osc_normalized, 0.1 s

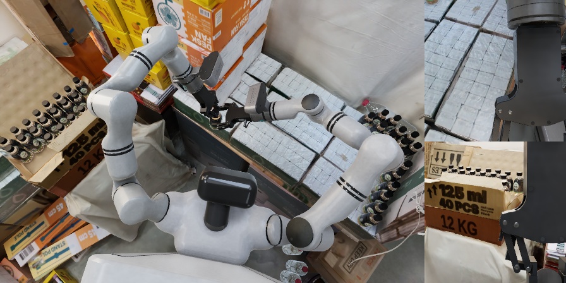R 345 53 268, 6 82 -57, 100 -8 0, 62. L 350 68 292, -6 -47 -88, -99 12 0, 25. Camera -85 -4 1073, 38 7 -92, 19 -98 0

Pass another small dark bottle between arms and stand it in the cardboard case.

[0.007, -0.075, -0.005, -0.002, 0.003, -0.025, -1.00, -0.017, 0.075, 0.005, -0.002, 0.000, 0.047, 1.00]
